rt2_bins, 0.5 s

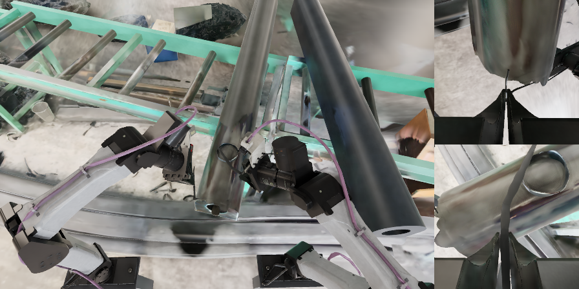R 219 -130 943, 51 64 -57, 77 -63 -3, 10. L 206 20 939, 22 -46 -86, -23 -88 42, 1. Camera -86 -31 1563, 55 -3 -83, -2 -100 3

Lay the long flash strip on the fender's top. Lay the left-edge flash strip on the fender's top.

0 185 130 127 122 134 81 255 154 101 122 125 175 135 255
